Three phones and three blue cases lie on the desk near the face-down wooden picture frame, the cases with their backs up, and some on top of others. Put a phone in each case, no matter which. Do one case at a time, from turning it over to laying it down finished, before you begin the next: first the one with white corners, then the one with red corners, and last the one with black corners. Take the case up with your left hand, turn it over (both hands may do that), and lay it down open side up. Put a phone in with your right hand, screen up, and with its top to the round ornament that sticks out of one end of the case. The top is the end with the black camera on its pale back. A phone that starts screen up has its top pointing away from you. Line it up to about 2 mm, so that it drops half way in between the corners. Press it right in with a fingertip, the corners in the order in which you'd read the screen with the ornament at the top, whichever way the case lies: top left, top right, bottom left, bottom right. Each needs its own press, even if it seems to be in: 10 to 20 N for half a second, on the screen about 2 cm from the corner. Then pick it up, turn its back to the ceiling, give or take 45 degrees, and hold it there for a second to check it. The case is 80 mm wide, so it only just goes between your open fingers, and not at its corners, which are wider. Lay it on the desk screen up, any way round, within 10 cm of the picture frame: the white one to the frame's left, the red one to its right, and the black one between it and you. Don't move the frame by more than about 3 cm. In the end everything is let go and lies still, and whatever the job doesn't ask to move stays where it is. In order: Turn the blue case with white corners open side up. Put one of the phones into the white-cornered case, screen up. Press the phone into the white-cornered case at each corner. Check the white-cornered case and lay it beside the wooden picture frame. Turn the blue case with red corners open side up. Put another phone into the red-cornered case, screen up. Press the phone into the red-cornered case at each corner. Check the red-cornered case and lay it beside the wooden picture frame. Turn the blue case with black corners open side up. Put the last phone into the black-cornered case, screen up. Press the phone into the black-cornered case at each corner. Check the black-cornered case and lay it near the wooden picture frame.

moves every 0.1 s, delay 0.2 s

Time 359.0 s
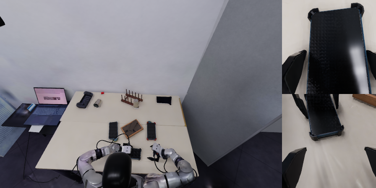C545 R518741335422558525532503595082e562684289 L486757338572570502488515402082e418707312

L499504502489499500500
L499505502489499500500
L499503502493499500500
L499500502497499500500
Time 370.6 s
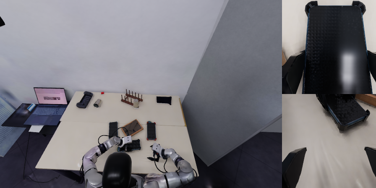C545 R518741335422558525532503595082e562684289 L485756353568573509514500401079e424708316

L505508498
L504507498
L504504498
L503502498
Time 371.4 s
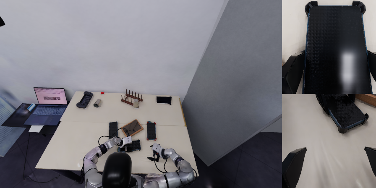C545 R518741335422558525532503595082e562684289 L485758353568572509513500401079e425709316

L502502497
L501501498
L500501498
hold
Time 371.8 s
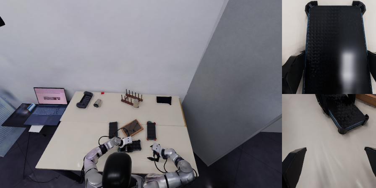C545 R518741335422558525532503595082e562684289 L486758353569572509513500401079e425709316

hold
L500501499499500500514
hold
hold
hold
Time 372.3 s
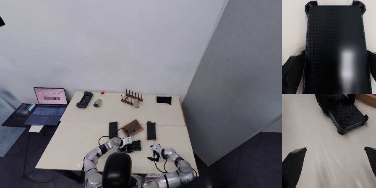C545 R518741335422558525532503595082e562684289 L486759352569571508512499401081e425710316

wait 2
L500495500
L499490500
L498480500
L497473501501500497500
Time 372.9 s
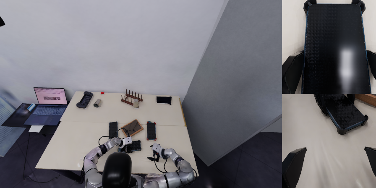C545 R518741335422558525532503595082e562684289 L486759352569572507512499401082e425709316

L490466499501500492500
L484462498501500488500
L481460497502501486500
L483462496502502485500
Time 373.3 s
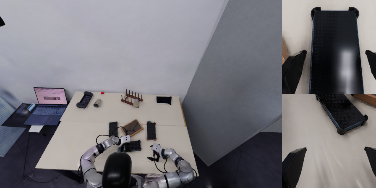C545 R518741335422558525532503595082e562684289 L482751352571570509513499401082e420706315

L491474497502501489500
L499484499502501494500
L503492500501501497500
L501495501
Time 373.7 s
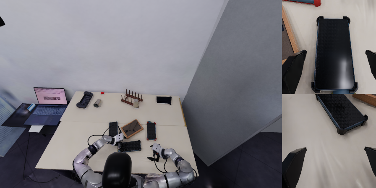C545 R518741335422558525532503595082e562684289 L476741351579560509513499401082e413703310

L500495502
L500495502
L500496502
L500498502
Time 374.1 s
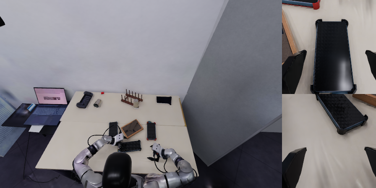C545 R518741335422558525532503595082e562684289 L476741351580559509512499401082e413703310

hold
hold
hold
hold
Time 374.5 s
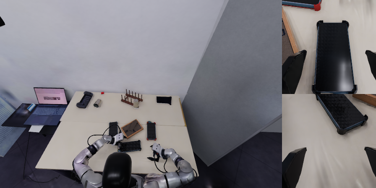C545 R518741335422558525532503595082e562684289 L476740351580559509512499401082e413703310

hold
hold
hold
hold
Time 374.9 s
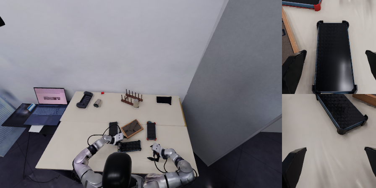C545 R518741335422558525532503595082e562684289 L476740351580559509512499401082e413703310

hold
hold
hold
hold
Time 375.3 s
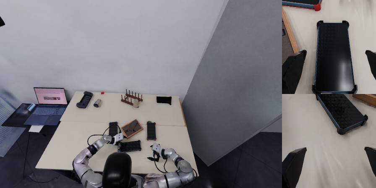C545 R518741335422558525532503595082e562684289 L476740351580559509512499401082e413703310

hold
hold
hold
hold
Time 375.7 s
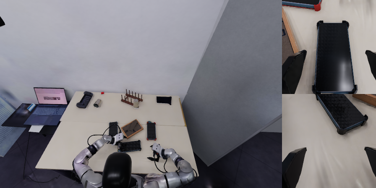C545 R518741335422558525532503595082e562684289 L476740351580559509512499401082e413703310

done
